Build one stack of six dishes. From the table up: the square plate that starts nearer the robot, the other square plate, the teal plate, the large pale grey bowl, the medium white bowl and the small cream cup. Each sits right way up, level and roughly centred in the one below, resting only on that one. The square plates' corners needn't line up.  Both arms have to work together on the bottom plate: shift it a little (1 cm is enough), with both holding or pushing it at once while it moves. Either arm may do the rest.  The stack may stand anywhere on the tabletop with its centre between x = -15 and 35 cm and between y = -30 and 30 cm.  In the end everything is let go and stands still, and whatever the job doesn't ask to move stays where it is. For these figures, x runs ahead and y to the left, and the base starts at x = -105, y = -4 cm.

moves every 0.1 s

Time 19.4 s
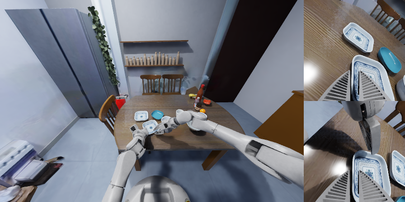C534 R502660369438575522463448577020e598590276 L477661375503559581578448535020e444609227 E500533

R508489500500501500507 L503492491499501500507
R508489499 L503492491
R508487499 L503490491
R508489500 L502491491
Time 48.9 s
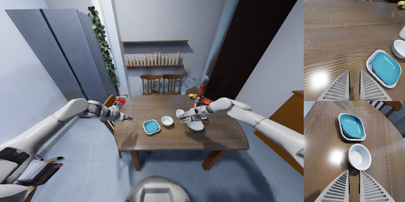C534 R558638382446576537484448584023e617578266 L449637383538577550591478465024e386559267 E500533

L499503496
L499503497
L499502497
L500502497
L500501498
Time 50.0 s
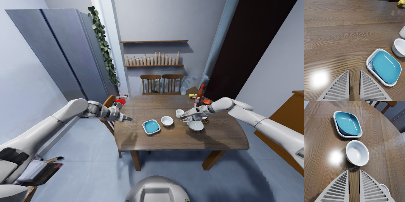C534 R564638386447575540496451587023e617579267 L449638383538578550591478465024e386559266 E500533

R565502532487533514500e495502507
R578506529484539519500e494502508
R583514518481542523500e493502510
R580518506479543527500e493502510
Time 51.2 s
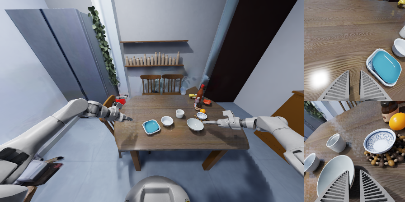C534 R618653386447562558584549524023e611580275 L449638382538578550591478465024e385559266 E500533

R498499501
R499498501
hold
hold
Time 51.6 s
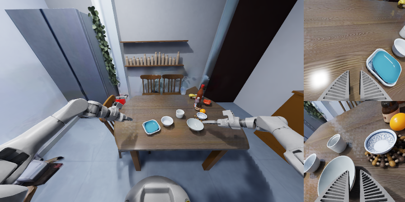C534 R618653386447561559584549524023e611580275 L449638382538578550591478465024e385559266 E500533

hold
hold
R497505502500500500507
R493509504501500500507
R491510507501499500505
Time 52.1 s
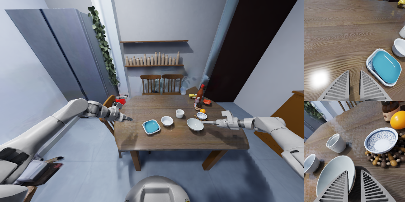C534 R617655387447561559583550523029e610581275 L449638382538578550591478465024e385559266 E500533

R491510506
R494503506
R495503506
R495504507
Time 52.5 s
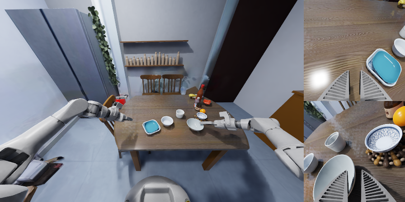C534 R614658388447561559583550524029e608581278 L449638382538578550591478465024e385559266 E500533

R494504508
R494504508
R496502506e499499502
R497501505501500499488e501499500
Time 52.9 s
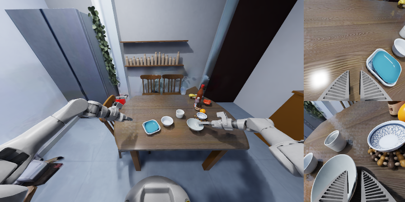C534 R612660391446561559583550524027e606581280 L449638382538578550591478465024e385559266 E500533

R502499505501500498488
R499502501500499499477
R498501500500499500484
R499499501
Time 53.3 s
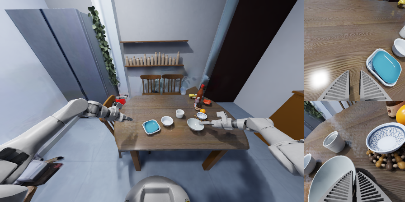C534 R612660391447561559583550524005e606581281 L449638382538578550591478465024e385559266 E500533

R499499501
R499499501
R499496501
R499494501
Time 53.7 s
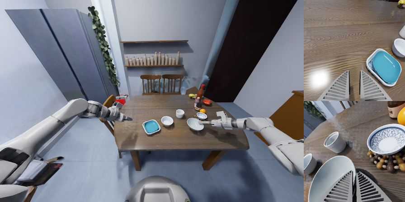C534 R612659391447561559583549525005e606581280 L449638382538578550591478465024e385559266 E500533

R500490500
R501486499
R501485498
R501486498
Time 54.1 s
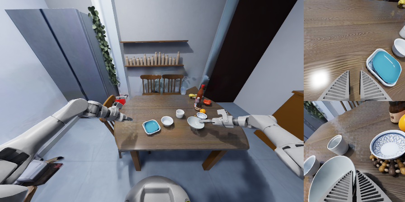C534 R612654392447561559583549525005e608581278 L449638382538578550591478465024e385559266 E500533

R501491498
R501497499
R501499499
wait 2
R485495506499499501496e498501502
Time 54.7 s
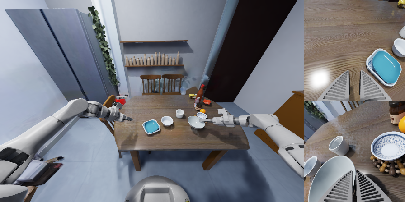C534 R611653392447561558584549525005e609581277 L449638382538578550591478465024e385559266 E500533

R444484518499494503496e491502509
R397468527499488504496e483503518
R373456523499484503496e478502524
R380455511499483502496e478499524
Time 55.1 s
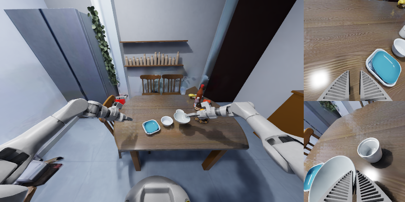C534 R572642399436561547577553536005e603582283 L449638382538578550591478465024e385559266 E500533

R418466502500488500496e484498518
R465482502500495500496e493498509
R491494501
R499498501
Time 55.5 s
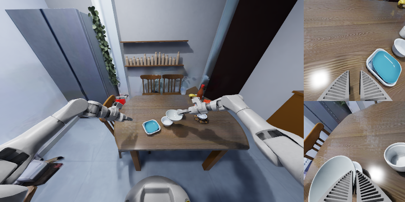C534 R558635399433561542574553542005e600581287 L449638382538578550591478465024e385559266 E500533

R498498500
R498498500
R498498500
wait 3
R485505500500497500496e494502503
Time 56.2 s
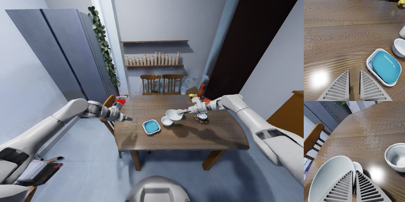C534 R557636399432561541574553542005e598582288 L449638382538578550591478465024e385559266 E500533

R447515501501492499496e476507511
R406520504503487499496e456511519
R378516501504483499496e444509523
R382505499506483498496e445503521
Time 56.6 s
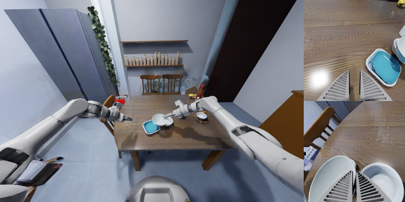C534 R520645397428563528566550556005e584585293 L449638382538578550591478465024e385559266 E500533

R417495500506488499496e461499514
R464494502504495500496e482498507
R493497504
R501499504
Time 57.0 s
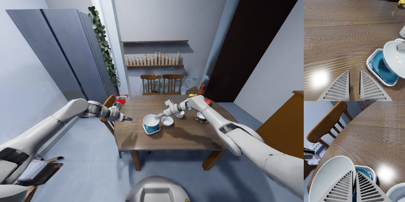C534 R505644396426562524561548563005e575585296 L449638382538578550591478465024e385559266 E500533

R502499504
R502499504
R502499504
R501499503
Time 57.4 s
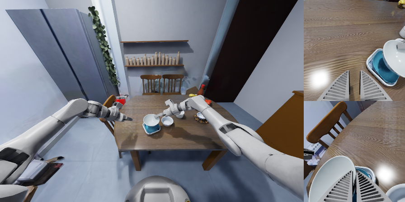C534 R505644397426562525561548563005e575585296 L449638382538578550591478465024e385559266 E500533

hold
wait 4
R500506500
R500512500
R499512498
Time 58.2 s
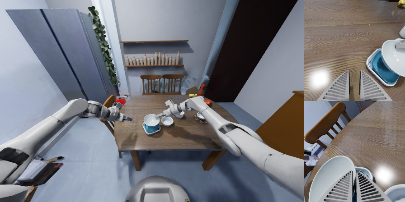C534 R505646398426562526562547563005e575585296 L449638382538578550591478465024e385559266 E500533

R498513496499499500496
R497514497
R498510498
R497509499
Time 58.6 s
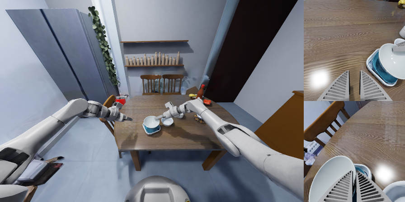C534 R505650397426562526562547563005e574586295 L449638382538578550591478465024e385559266 E500533

R498512499
R498509498499499500496
R498506499
R498505500
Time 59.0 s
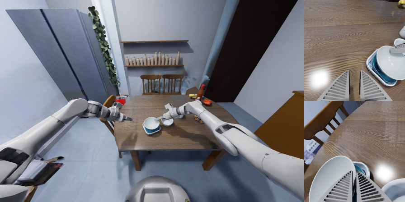C534 R505655397426562525562548563005e572585296 L449638382538578550591478465024e385559266 E500533

R498504499
R498503498
R498502498500499500520
R499502498500499500520
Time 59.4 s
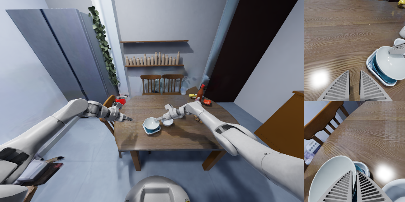C534 R505656397426562525561548563015e572585296 L449638382538578550591478465024e385559266 E500533

R499501498500499500516
hold
hold
R500501498
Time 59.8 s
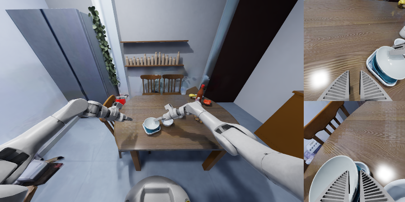C534 R505656397425562525561548563023e572585296 L449638382538578550591478465024e385559266 E500533

hold
R504497498
R508494497
R511493495
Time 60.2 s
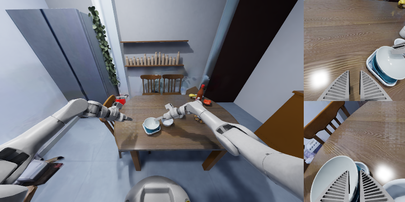C534 R506654397426562525561547564023e573585296 L449638382538578550591478465024e385559266 E500533

R512493494
R510491494498501500507
R508489495498501500507
R506492497499501500505
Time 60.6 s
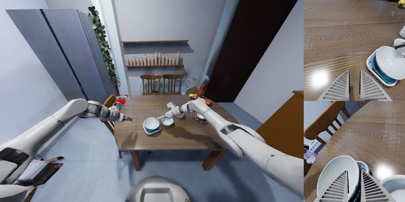C534 R509649396426562524561548564029e577585295 L449638382538578550591478465024e385559266 E500533

R506492497
R507490496
R506492497
R504498497
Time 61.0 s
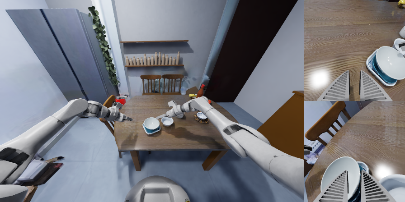C534 R511646395426562525561547564029e579585294 L449638382538578550591478465024e385559266 E500533

R502501498
R501501498
R501501498
R501501499
R501501499
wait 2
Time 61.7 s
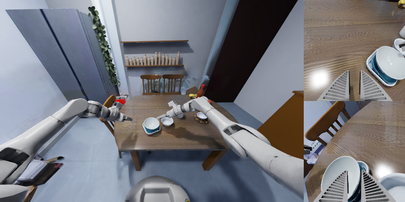C534 R512646395426562525561548563029e580585294 L449638382538578550591478465024e385559266 E500533

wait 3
R509501504499503499500e503498500
R533504512496510497500e511494502
R561506518492517495500e521488504
R580506517489521493500e527483505
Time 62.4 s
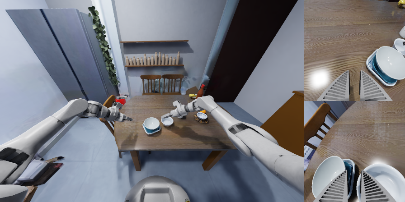C534 R527649399433568531573550547029e585583295 L449638382538578550591478465024e385559266 E500533

R585503509488521492500e528481504
R575500501489517493500e524483503
R550498498493510495500e516488502
R522497500498504498500e507494501
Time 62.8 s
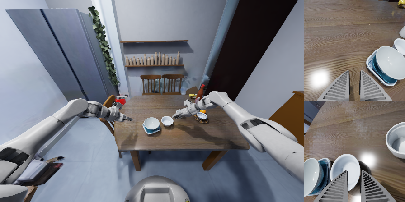C534 R551649399446577534584548525029e593577296 L449638382538578550591478465024e385559266 E500533

R506497501
hold
hold
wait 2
R498505502
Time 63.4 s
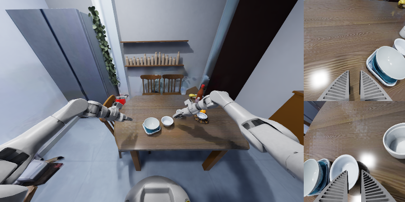C534 R552649399446577534584548524030e593577295 L449638382538578550591478465024e385559266 E500533

R497511503
R497508503
R497506504
R496510505
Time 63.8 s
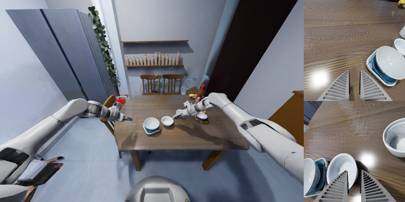C534 R552654400446577534584549524029e592578296 L449638382538578550591478465024e385559266 E500533

R497507504e503496501
R496506505e503496502
R503507509
R500505506
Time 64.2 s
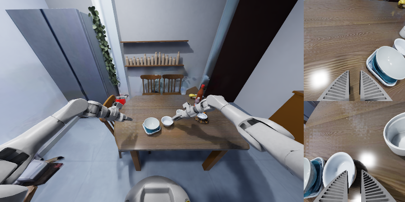C534 R551658400446577533584549524030e592578296 L449638382538578550591478465024e385559266 E500533

R496503505
R494504506
R493505507
R493505507
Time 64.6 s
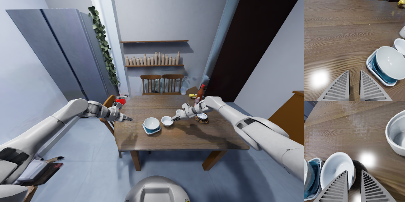C534 R549660401446577533584549524029e590578297 L449638382538578550591478465024e385559266 E500533

R495502506
R497501504501500499487
R497501504501500499487e501496502
R497500504501499500478e502496502
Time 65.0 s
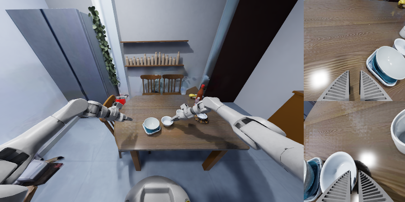C534 R547662401446577533584548524010e589578297 L449638382538578550591478465024e385559266 E500533

R503497506501500500485
R502496506501500500495
R500497504
R498497503
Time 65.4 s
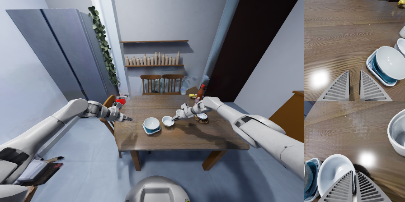C534 R548662402446578533584548524005e589577298 L449638382538578550591478465024e385559266 E500533

R498494503
R500493503
R500489502
R500485500
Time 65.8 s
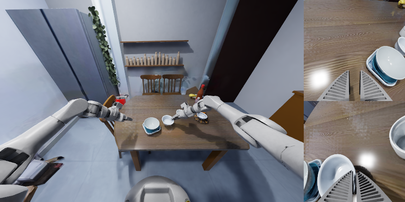C534 R547660403446577534584548525005e590576298 L449638382538578550591478465024e385559266 E500533

R500483499
R501485499
R501491498
R501496499
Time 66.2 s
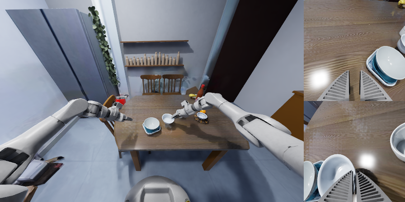C534 R547654403446577534584548525005e591575298 L449638382538578550591478465024e385559266 E500533

R500498499e505497499
Re505498499
R503497503
R501497503
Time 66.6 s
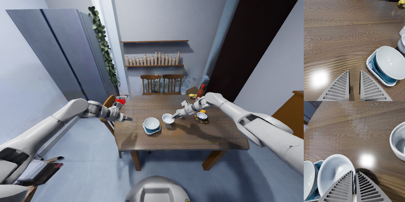C534 R548654402446577533584548524005e592575298 L449638382538578550591478465024e385559266 E500533

hold
hold
hold
hold
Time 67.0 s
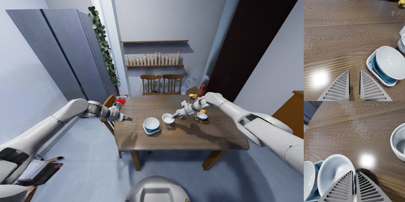C534 R547654403446577534584548525005e592575298 L449638382538578550591478465024e385559266 E500533

hold
hold
R498498502501500500496e501500499
R492493509503500499496e501499500
R485485517506499498496e501498501
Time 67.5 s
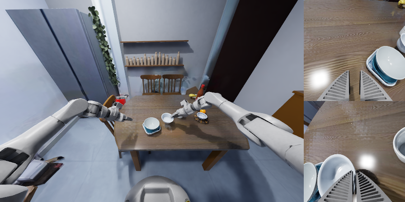C534 R545652405446577535584547526005e593574298 L449638382538578550591478465024e385559266 E500533

R476475525509499498496e502497501
R468468529511500499496e503496501
R463463528512501499496e504495501
R459461524511502499496e505494502
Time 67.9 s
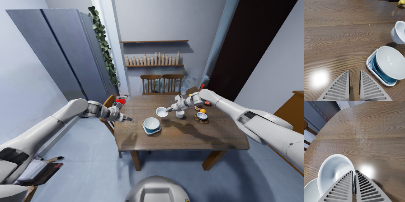C534 R533642414447572545585542531005e593573299 L449638382538578550591478465024e385559266 E500533

R457461518508504500496e505492503
R458464510506505501496e505491503
R461470501503506501496e506491502
R466480490499507501496e506491502
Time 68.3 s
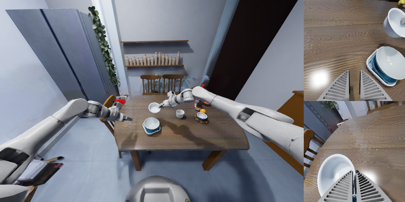C534 R513629415451569553587542526005e596570300 L449638382538578550591478465024e385559266 E500533

R473489480495508500496e506491502
R481500471492509499496e506491501
R487508464490508497496e506492501
R494513460488507496496e505492501
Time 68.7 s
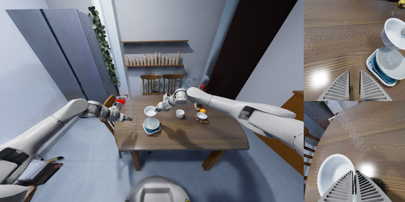C534 R506632401459577548590542510005e598567300 L449638382538578550591478465024e385559266 E500533

R499514459488506496496e505493501
R503513463490505495496e504494500
R504511471492504496496e503496500
R502505483495502498496e502497500
